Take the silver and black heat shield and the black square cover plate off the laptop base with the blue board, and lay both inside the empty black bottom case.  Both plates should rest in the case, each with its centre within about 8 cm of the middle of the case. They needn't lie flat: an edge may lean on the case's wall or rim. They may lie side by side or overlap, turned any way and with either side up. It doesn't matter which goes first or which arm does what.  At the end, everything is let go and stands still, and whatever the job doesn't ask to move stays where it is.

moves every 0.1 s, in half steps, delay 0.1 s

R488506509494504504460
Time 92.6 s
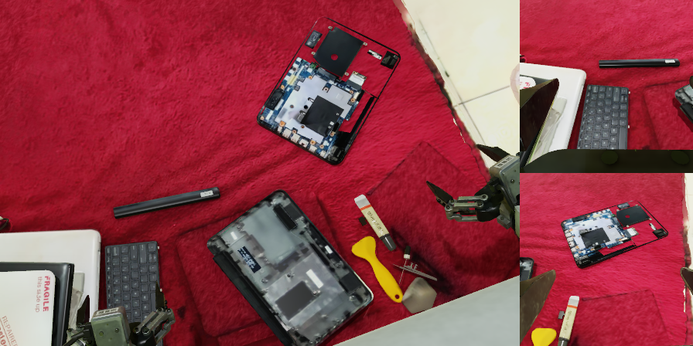C572 R575741332452556568581497559102e645652213 L449742285486558580598496520102e473668140

R478514520488508509460
R458522536482514515460
R445532546476518519460
R427536561469524527463
R419542573464528530476
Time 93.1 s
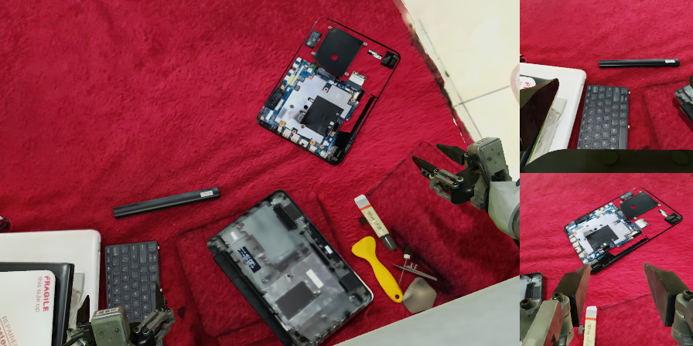C572 R566747339453562563587517547040e640664219 L449742285486558580598496520102e473668140

R410544581463528532490
R409544583463528532500
R412544581462530531500e418584594
R412544581461530533500e420568601
R415548578462526531500
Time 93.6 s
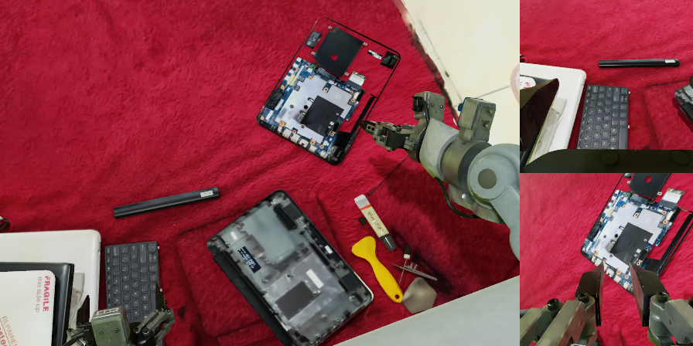C572 R544760357450569552584554509023e619689237 L449742285486558580598496520102e473668140

R414554576460528530500
R417552579462528529500e408534599
R419552580465528528500e424516607
R431564569472520518500
R431570556480514514500
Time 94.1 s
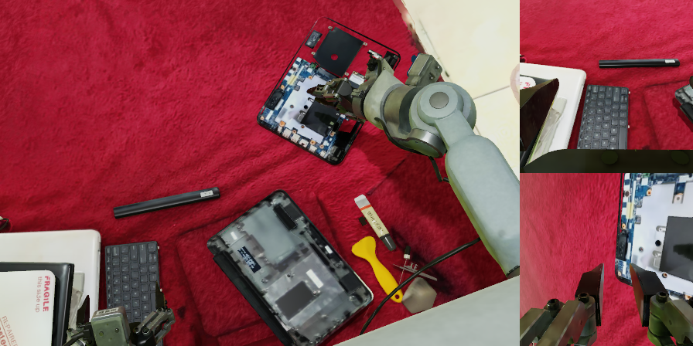C572 R523773376443570542564570469023e596699260 L449742285486558580598496520102e473668140

R447572547488508509500e459486585
R457570538493504502500e474478584
R476558526
R481540517
R490520509
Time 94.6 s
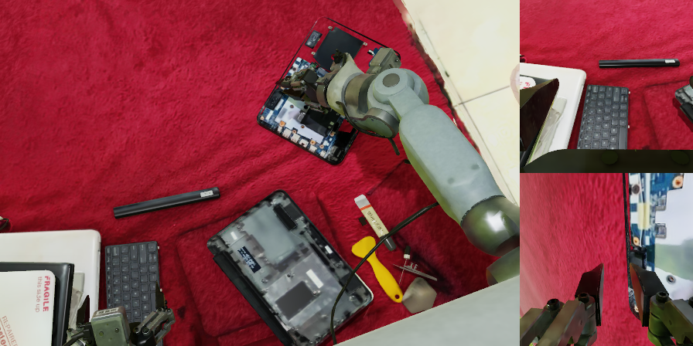C572 R511787385441570540558571460023e585697278 L449742285486558580598496520102e473668140

R499508502e505494515
Re510494508
hold
hold
hold
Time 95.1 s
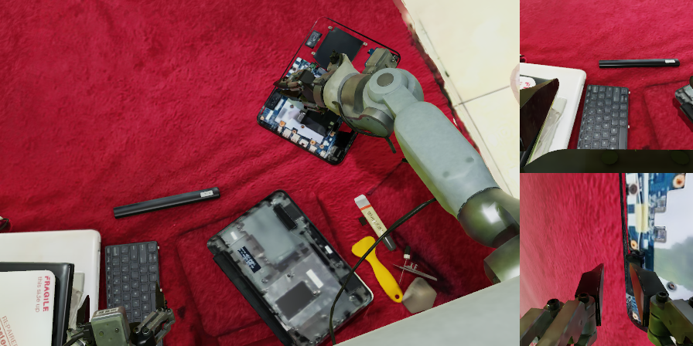C572 R510789386441571539558571460023e585696281 L449742285486558580598496520102e473668140

R498506499
R499514497
R498520495
R500520494e509492516
R505514493e518490515
R513512492
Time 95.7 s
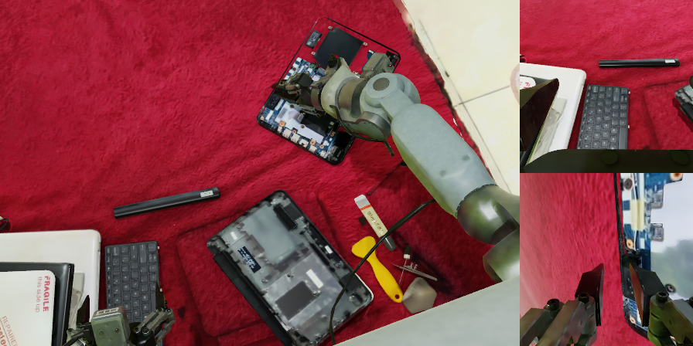C572 R509792386441570540557571460023e584695283 L449742285486558580598496520102e473668140

R518508491
R522508491
R528508487
R532508482e536494494
R535508480e540494495
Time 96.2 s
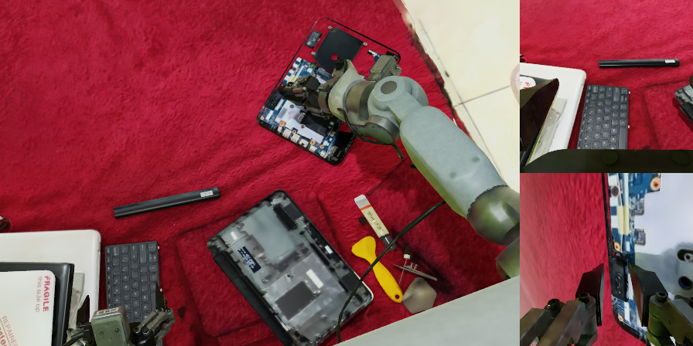C572 R513792385441570540558572460023e589695282 L449742285486558580598496520102e473668140

R533508480
R529508478
R533508480
R535508480
R535510480
